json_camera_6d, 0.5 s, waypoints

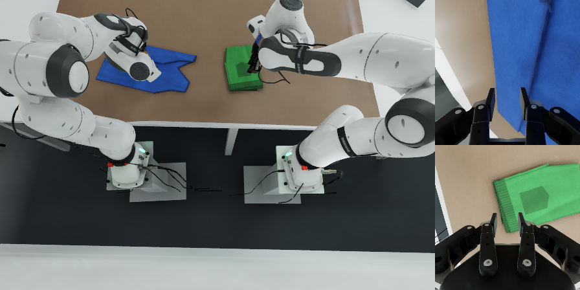R 138 -326 1018, -22 23 95, 14 -95 27, 36. L -355 -437 1164, -22 -51 83, -18 86 47, 36. Camera 1055, 1 -27 -96
{"right": {"position": [0.138, -0.326, 1.018], "rotation": [-0.966, -0.192, -0.175, 0.141, -0.953, 0.268], "gripper": 0.036}, "left": {"position": [-0.355, -0.437, 1.164], "rotation": [0.958, 0.046, 0.282, -0.181, 0.862, 0.474], "gripper": 0.036}}

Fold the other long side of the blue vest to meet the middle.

{"right": {"position": [0.138, -0.326, 1.018], "rotation": [-0.966, -0.192, -0.175, 0.141, -0.953, 0.269], "gripper": 0.037}, "left": {"position": [-0.343, -0.412, 1.105], "rotation": [0.946, 0.107, 0.307, -0.207, 0.927, 0.313], "gripper": 0.037}}
